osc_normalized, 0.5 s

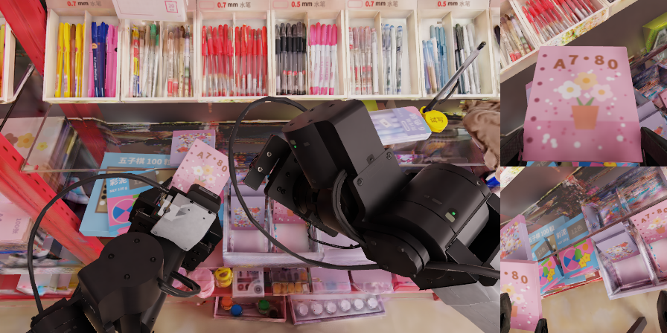R 261 -48 313, 64 29 -71, -24 -80 -54, 97. L 256 89 276, 94 -25 -23, -32 -86 -40, 74. Camera 5 8 712, 57 -2 -82, -2 -100 1

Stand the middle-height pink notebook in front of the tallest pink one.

[0.004, -0.004, -0.002, 0.003, -0.003, 0.002, -1.00, -0.108, -0.293, -0.095, 0.101, -0.142, -0.096, -0.38]
